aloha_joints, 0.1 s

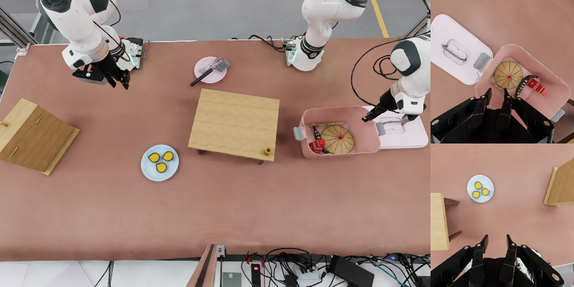R joints 55 -30 -26 -138 -13 109 47, 365 -353 338, 0 0 -100, -18 -98 0, 49. L joints -2 -7 21 -140 1 133 -21, 445 671 201, 1 -4 -100, 63 -78 4, 35. Camera 869 35 1046, -34 -2 -94, 0 100 -2
[-0.037, -0.121, 0.359, -2.439, 0.011, 2.318, -0.372, 0.39, 0.952, -0.529, -0.446, -2.404, -0.230, 1.907, 0.822, 0.55]

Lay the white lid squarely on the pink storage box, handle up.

[0.014, -0.083, 0.389, -2.384, 0.052, 2.299, -0.490, 0.39, 0.952, -0.529, -0.446, -2.404, -0.230, 1.907, 0.822, 0.54]
